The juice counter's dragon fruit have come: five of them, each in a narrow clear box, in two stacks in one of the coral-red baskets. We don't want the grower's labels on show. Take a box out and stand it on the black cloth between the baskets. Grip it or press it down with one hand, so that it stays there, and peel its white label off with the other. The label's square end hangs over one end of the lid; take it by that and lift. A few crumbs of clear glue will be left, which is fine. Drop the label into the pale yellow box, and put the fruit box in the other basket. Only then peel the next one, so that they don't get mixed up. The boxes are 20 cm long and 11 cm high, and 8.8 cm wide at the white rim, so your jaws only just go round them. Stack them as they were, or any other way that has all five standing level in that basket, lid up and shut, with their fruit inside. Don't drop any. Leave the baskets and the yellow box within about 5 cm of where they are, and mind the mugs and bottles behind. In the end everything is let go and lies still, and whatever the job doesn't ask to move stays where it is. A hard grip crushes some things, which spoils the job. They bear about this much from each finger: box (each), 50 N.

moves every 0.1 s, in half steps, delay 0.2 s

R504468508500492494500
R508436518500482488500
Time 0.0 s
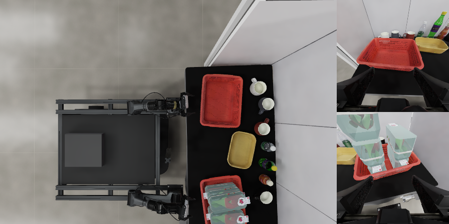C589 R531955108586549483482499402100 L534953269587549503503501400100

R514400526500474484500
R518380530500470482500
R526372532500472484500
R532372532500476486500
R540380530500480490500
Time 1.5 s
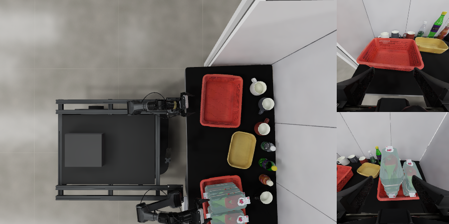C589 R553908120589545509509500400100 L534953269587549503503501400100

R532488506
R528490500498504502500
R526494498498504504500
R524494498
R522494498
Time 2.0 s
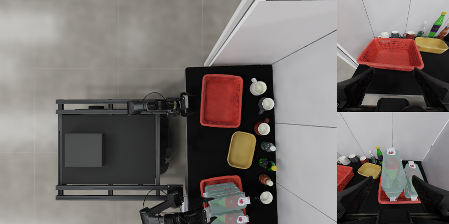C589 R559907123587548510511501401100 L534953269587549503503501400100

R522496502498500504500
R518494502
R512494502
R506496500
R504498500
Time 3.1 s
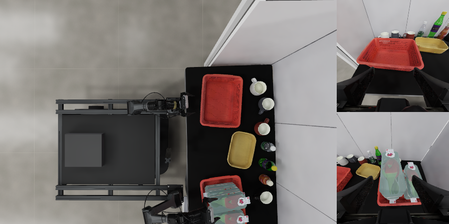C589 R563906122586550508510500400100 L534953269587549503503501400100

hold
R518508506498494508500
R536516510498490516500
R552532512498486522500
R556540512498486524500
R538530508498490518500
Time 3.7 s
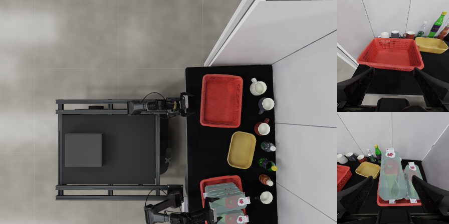C589 R566908123583555510512499401100 L534953269587549503503501400100

R530530506498496512500
R526530504498500508500
R526530504500500508500
R524526502
R522522500498502502500
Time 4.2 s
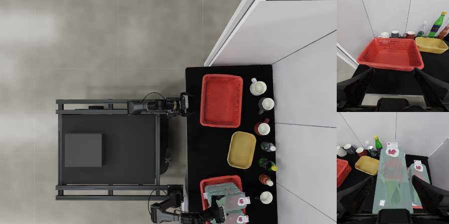C589 R575915125575565514518500402100 L534953269587549503503501400100

R520522500498502502500
R518520502
R516516500500502502500
R516514500
R516514500
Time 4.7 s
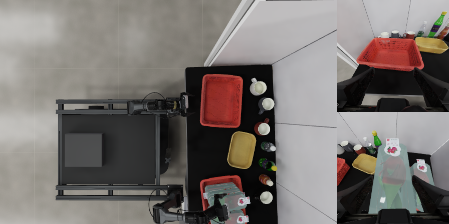C589 R578920125572569514518500402100 L534953269587549503503501400100

R514512500500502500500
R510508500
R506504498
R504502498
R504502498
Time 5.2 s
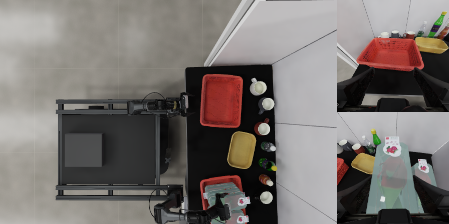C589 R580922126570570514518501402100 L534953269587549503503501400100

R504502498
hold
hold
hold
hold
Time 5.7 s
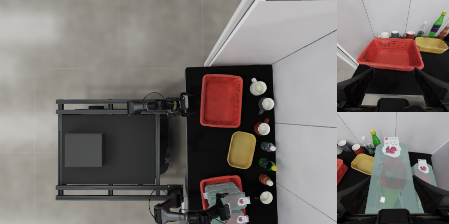C589 R581923125571569513517501402100 L534953269587549503503501400100

R498500500500500500492 L500500500500500500492
R498500500498500500492 L500500500500500500492
R500498500500500500485 L500500500500500500485
R500498500500500500485 L500500500500500500485
R500498500500500500485 L500500500500500500485
R500498500500500500485 L500500500500500500485
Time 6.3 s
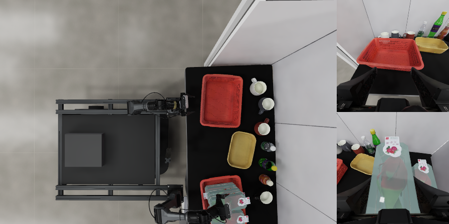C589 R581923126571569513517500402085 L534953269587549503503501400080

R500498500500500500492 L500500500500500500485
R500498500500500500492 L500500500500500500485
R500498500500500500492 L500500500500500500485
L500500500500500500485
L500500500500500500489
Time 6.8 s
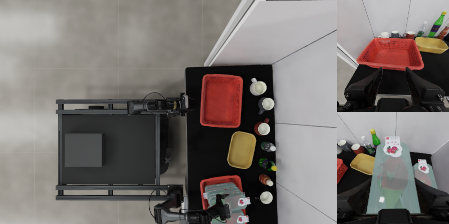C589 R581923126571569513517500402085 L534953269587549503503501400054

L500500500500500500495
hold
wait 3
R498478500 L500500500504508500500
R498456500 L500500498508514502500
R494456516500494498490 L502500496512522502500
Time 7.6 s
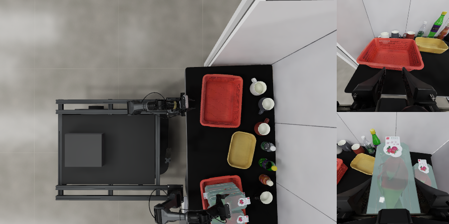C589 R581923126570570513518500402085 L534953269587549502502501400041

R490466532500490494490 L504502498514526502500
R486480550500482494490 L508502498516530504500
R484488558502480496490 L510502498518530504500
R482486568502476496490 L514502496518528504500
R478486576502474494490 L516500496518526502500
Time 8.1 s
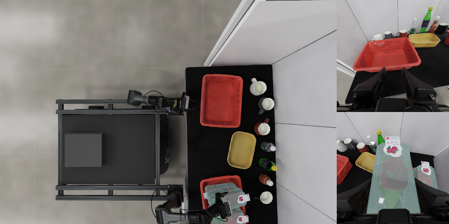C589 R579919131568571517524500403085 L535953268587549491484510402041

R478486580502472494490 L518500494520526502500
R478486580502472494490 L522498492520526500500
R480486580502472494490 L524498490522526500500
R480488580502472494490 L524498488522526498500
R480494580502474492490 L526500484522526498500
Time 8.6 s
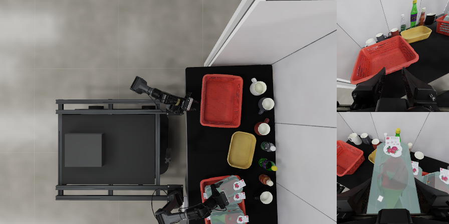C589 R574919147563572531543501410085 L538953266583552480463523410041

R482500580504474492490 L526500480522526496500
R484508578504476492490 L526502476524524496500
R486520578504476492490 L524506474524524496500
R486526576504478494490 L524508470524524496500
R486528576506478494490 L524508466524526494500
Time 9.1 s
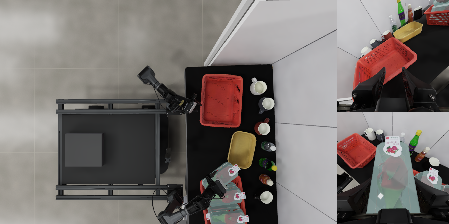C589 R569921163555572542560500420085 L542953262580554472448538424041

R486526576506478494490 L522508464526524494500
R486526576506478492490 L520508464526522494500
R484526578506478492490 L516510462526522492500
R484526578508480492490 L514510460526524490500
R484528574508478494490 L512512456526524490500
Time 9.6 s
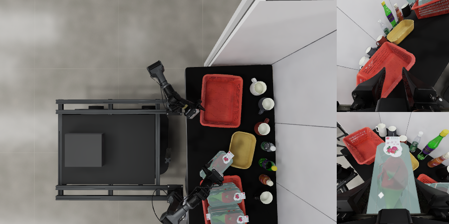C589 R565930178547573550572500430085 L546954255576556467437551442041

R486532570508476494490 L510510452526526488500
R488540558508468494490 L508512452526526488500
R488548546508462494490 L506512452526526486500
R492550530508458494490 L502512452528524486500
R500548518508460494490 L502514456526522486500
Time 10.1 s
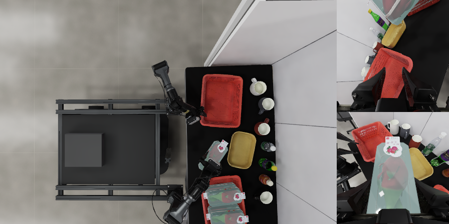C589 R561941191538573557583500444085 L548956247574557463432564463041

R504546510510460494490 L502516464526516484500
R504548508510460494490 L502518464526518484500
R504552508510456494490 L498518460526520484500
R502556508510456496490 L496520462526518484500
R498562506508454498490 L492520460526522484500
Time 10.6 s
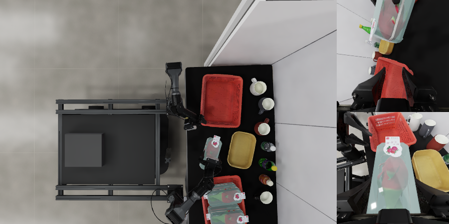C589 R559955193518572567596502472085 L548959238573556461435575488041

R494562504506452500490 L492520462526520484500
R492538502506466500490 L496514476518512488500
R492532502506472500490 L496514478516512490500
R490530504508474500490 L496514480514510490500
R490532504506474502490 L496514480516510490500
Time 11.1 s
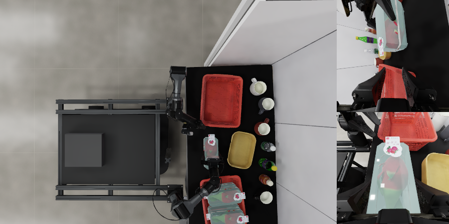C589 R560969193499571570600500501085 L547963231573556461442581508041

R490524502506480502490 L496512482512510492500
R490516502506486504490 L496510488510508492500
R492510502508490502490 L496510490508506494500
R492508504506494504490 L498508490508506494500
R490506502506494504490 L500508492506504494500
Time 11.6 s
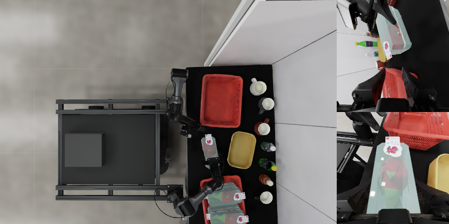C589 R560976193490571569599500515085 L546965228574556461447583518041

R490506502506496504490 L498508492506504494500
R490506502506496504490 L498508492506504496500
R490506502506496504490 L498508494506504496500
R490506502504496504490 L500506496504502496500
R490504500504498504490 L500504496
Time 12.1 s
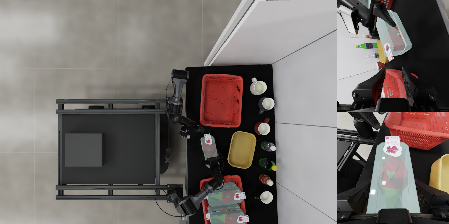C589 R560979194488570570598499518085 L546966226574555461450583523041

R490504498 L500504498
R490504498
R490504498
R490504498
R490502498
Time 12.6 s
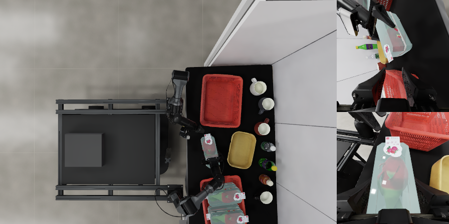C589 R560979194488570571598499518085 L545966226574555461451584524041

R490502498
R490502498
R492502498
R492502498
R492502498
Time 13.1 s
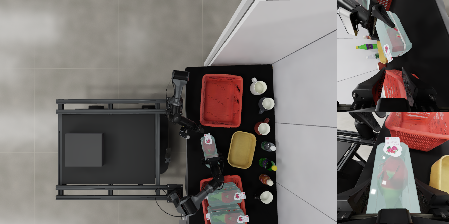C589 R560979194488569571598499518085 L545966226574555461451584524041

R496502500
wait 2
L510504490
L522508480
L530512472
L530510472
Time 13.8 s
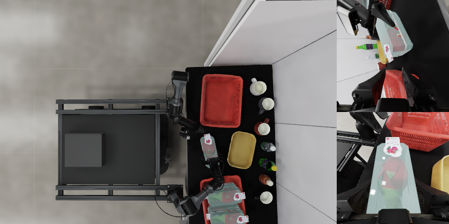C589 R560979194487569572598500518085 L546967225575555462451584525041

L526508474
L522504478
L518500482
L518498484
L516496486
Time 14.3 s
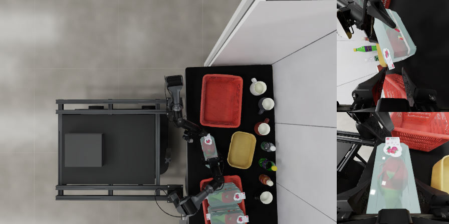C589 R560979194487569572598500518085 L551970220574555461452583526041

L518494484
L518492484
L514490486
L510488490
L508488494
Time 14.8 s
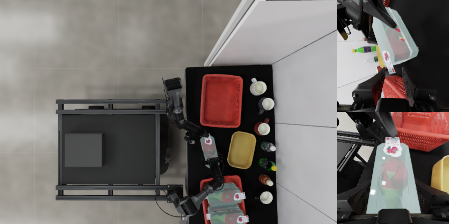C589 R560979194487569572598500518085 L554972218574555461452583527041

L506488496
L506488496
L506488496
L504490496
L502494498
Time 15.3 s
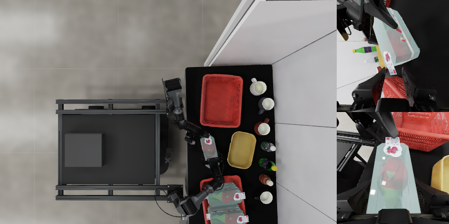C589 R560979194487569572598500518085 L554971217574555461452584526041

hold
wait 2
L500500500500500500492
L500500500500500502492
L500502500500500502485
L500502500502500500485
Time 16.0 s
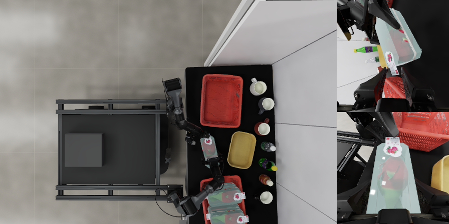C589 R560979194487569572598500518085 L555970217574554461452584525035

L500502500502500500485
L500502500502500500487
L500500502502500500490
L500498500500500500491
L498502502500502500492
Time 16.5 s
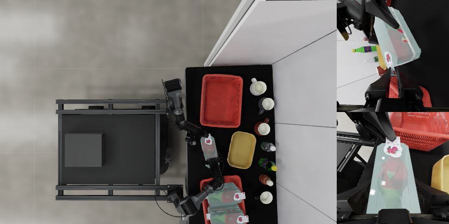C589 R560979194487568572598501518085 L555971217574555462451583525011

L496510504502502502494
L494522506506502504500
L494522506506502504500
L494520506506502504500
L496506506508500504497
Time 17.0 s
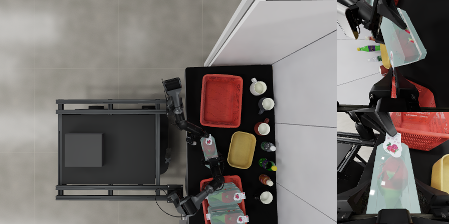C589 R560979194487568572598501517085 L556967216576552460453586522003

L500492504508500506497
L502474502508502506497
L504460500506502504498
L514456500496496508500
L524450498486488512500
L550458490472484514500
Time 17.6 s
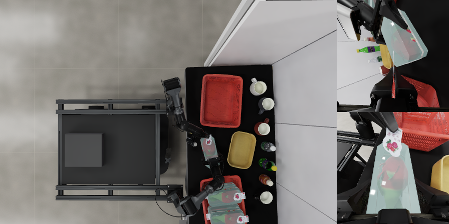C589 R560979194487569572598500518085 L556964216574556462451583528000

L570470482466482514500
L580486484466480514500
L580496490470478514500
L580502500476472516500
L582502508478464518500
